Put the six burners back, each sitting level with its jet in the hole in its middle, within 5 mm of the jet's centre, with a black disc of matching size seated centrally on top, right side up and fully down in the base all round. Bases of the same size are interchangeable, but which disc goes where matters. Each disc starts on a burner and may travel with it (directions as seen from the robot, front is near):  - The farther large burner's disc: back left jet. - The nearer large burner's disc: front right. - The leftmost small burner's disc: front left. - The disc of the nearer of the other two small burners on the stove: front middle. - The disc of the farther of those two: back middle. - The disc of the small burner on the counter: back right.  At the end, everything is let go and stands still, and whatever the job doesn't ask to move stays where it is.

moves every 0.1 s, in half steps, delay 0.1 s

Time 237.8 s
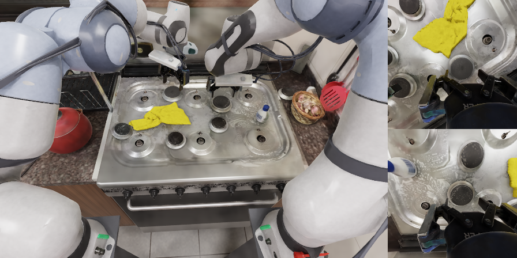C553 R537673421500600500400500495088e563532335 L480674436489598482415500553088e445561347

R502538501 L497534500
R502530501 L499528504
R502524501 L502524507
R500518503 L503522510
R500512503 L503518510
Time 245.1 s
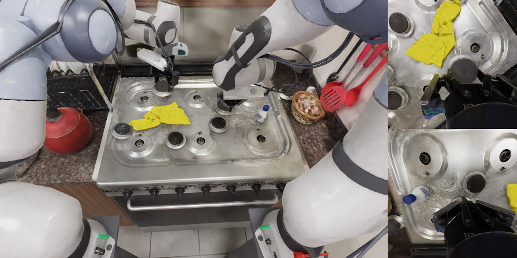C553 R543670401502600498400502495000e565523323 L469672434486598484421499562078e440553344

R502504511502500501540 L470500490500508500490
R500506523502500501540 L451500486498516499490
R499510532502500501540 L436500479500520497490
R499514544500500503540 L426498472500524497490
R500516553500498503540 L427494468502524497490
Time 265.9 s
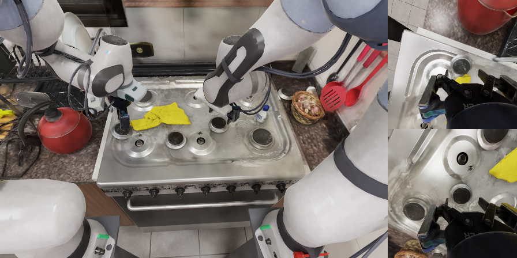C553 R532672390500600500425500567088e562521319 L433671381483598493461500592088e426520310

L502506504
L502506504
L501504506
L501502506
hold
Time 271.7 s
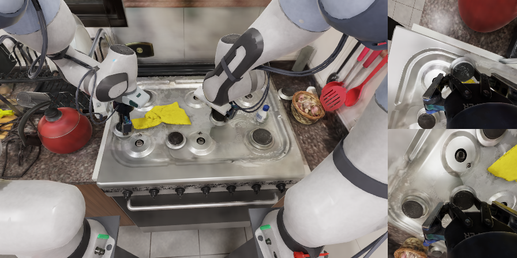C553 R531670395502600502425500566063e561522320 L434678381481598491460501592063e427523316

R437504590 L548446453506502482490
R432518594495502504490 L547456448507502480490
R428528596495502504490 L545466446507502480490
R427532598495502504490 L544472448509502482490
R426532599495502504490 L543474450509502482490
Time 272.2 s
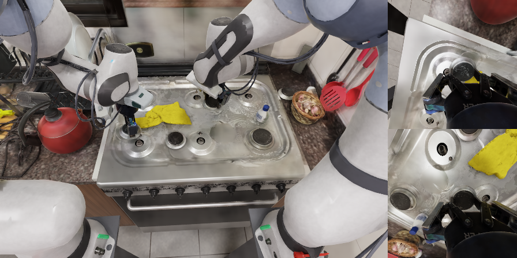C553 R523667409502600502425500566063e559526325 L443674374490599494460502592063e428520309

R429530594495502504490 L538476456508502486490
R437528585495502504490 L528476463507502488490
R445528574495502504490 L522474471506502492490
R456526552495502504490 L512474481505502494490
R460528543495502504490 L508476486504502495490
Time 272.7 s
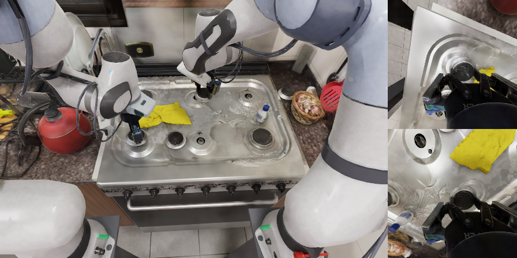C553 R516668422502600502425500566063e555533334 L449675368497600496460502592063e429518305

R462528537495502504490 L507480490504502495490
R464526535496502505490 L507482490
R465526534496502505490 L507482490
R467528530496504505490 L507482490
R470528523495504504490 L508482493
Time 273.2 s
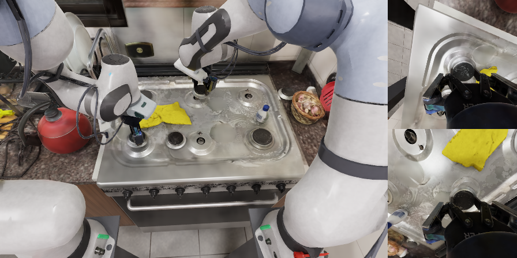C553 R513668427502600502425500566063e554536337 L450675367497600497460502592063e429518305

R471532518495502504490 L506484495
R472536517 L505488496
R472538517 L505490496
R476536515 L505490496
R478532513 L504490498
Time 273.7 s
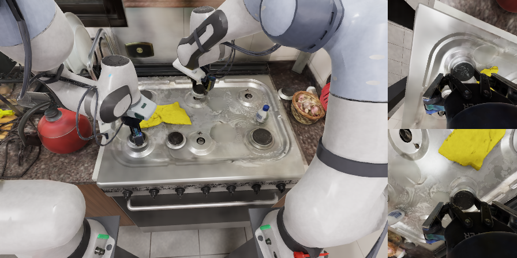C553 R512670429502600501425501566063e553538339 L450676366498600497460502592063e429518305

R479526512 L506488499
R480524510 L506488499
R480522510 L504488498
R481522508 L504488498
R485518506 L500490497
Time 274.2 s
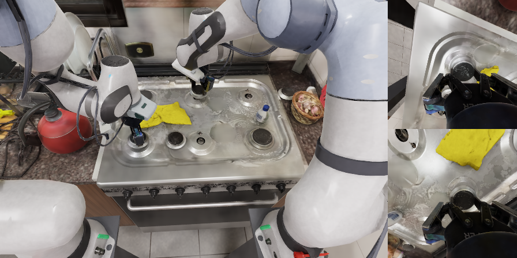C553 R510672430501600500425501566063e552540340 L451676366499600497461502592063e429518304

R492510504 L498490499
L497492498
R503496500 L497494498
R504492498 L498496499
R505492496
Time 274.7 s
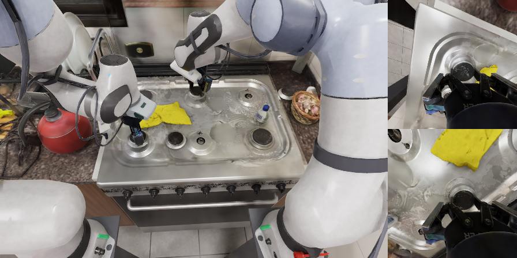C553 R509674431500600499426500567063e551542342 L451674366499600498461501592063e430517303

R505494496
R506494495
R504494495
R504494495
R502496494
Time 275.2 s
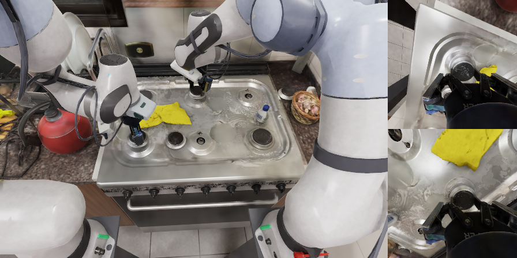C553 R509674431500600499425500566063e551542342 L451674366499600499461501592063e430517302

R502498494
R502500494
R502500494
R501500496
hold
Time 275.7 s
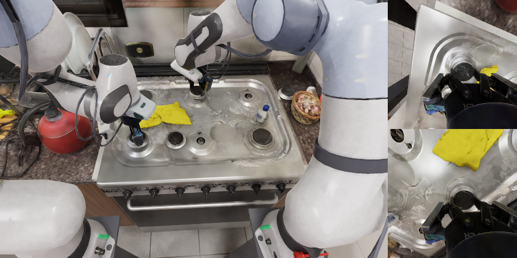C553 R509673430500600499425501566063e552542342 L451674366499600498461501592063e430517302

hold
hold
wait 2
R499510504 L500510503501500496490
R498520506 L499520502503500492490
R498528506 L499526502504500491490
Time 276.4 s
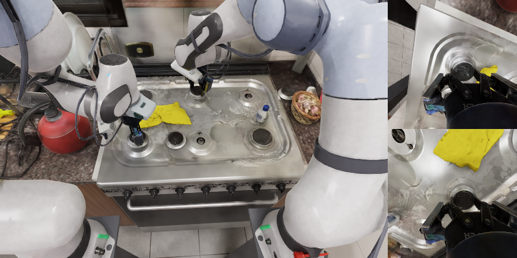C553 R509673430500600499425501566063e552542342 L451674366500600498461502592063e429517303

R497534508 L497534500506500489490
R497536508 L496536495503500492490
R497536508 L498534493
R498532506 L498530493
R498528506 L498524496
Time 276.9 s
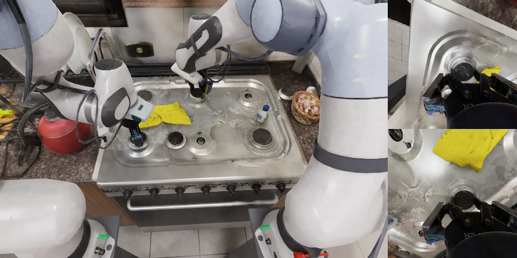C553 R510677429500600499425501566063e551543342 L451678366503600499461502592063e429519306

R497524508 L495520496
R497520508 L494518498
R497520508 L494516498
R497520508 L493516500
R497520508 L493516500
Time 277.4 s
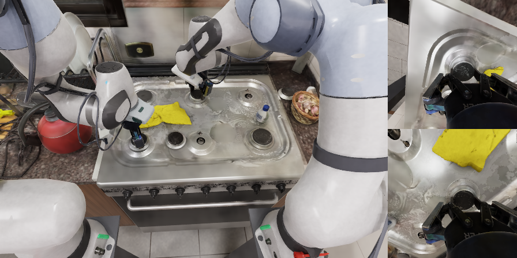C553 R510678429500600499425501566063e551543343 L451679366504600499461502592063e429519308

R497520508 L493516500
R497522508 L493516500
R497522508 L493516500
R497520508 L493516500
R498518506 L493518500
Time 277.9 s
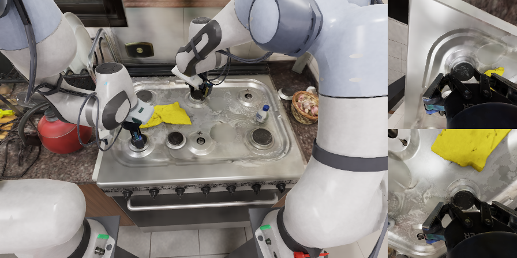C553 R510679429500600499425500566063e551544343 L451680366504600499460502592063e429520309

R498514506 L494516498
R498512506 L498512496
R498510506 L500506497
R498508506 L500506497
R499506504 L500506497
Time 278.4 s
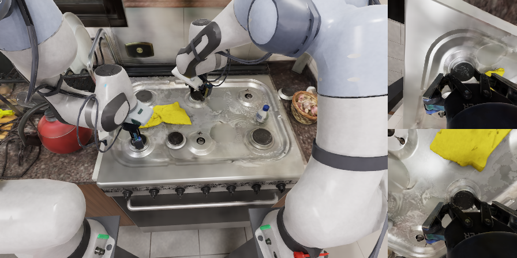C553 R510680429500600500425500566063e551545344 L451681366504600500462502592063e428520310

R499506504 L500506497
R499506504 L500506497
R499506502 L500506497
R499506502 L500506497
R500506500 L500506497
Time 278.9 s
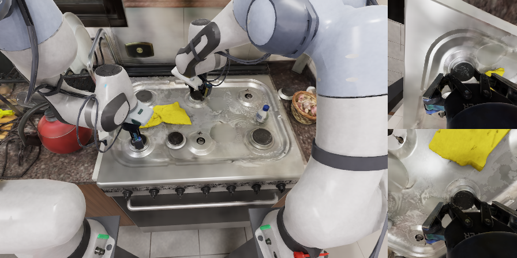C553 R509680430500600500425500566063e551545344 L451681366504600500462501592063e429520310

R501506498 L500506497
R501506498 L500506497
R501506498 L500506497
R501506498 L500506497
R501506498 L500506497
R501502498500500500515 L500504497500498500515
R501500498500500500515 L500502497500498500515
R501480498500502500515 L500496497500498500515
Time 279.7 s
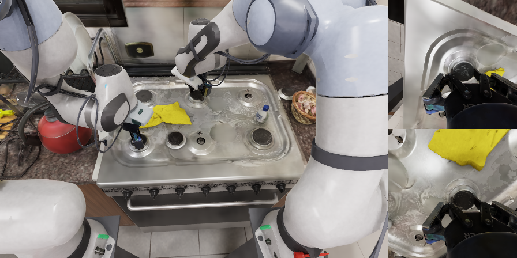C553 R509681430500600500425500566069e550545344 L451681366504600500462501592067e429520310

R501460498500502500508 L500488497500498500510
R510428503501508498500 L500472497
R522404501502514497500 L500458497500496500500
R547404500501520496500 L502444497500488500500
R570412497501526496500 L505432496500482500500
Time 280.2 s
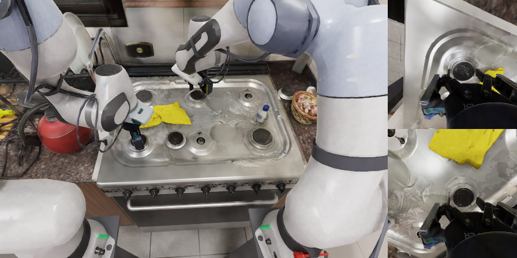C553 R511675432501600500428501569077e551544343 L451680366504600500460502592078e429520308

R585436493501528496500 L511430496499476502500
R596458489501532496500 L515434494500472503500
R596472485501534496500 L522444494499470502500
R598476483500536497500 L529454492499468502500
R594474485501536498500 L536464492497468500500
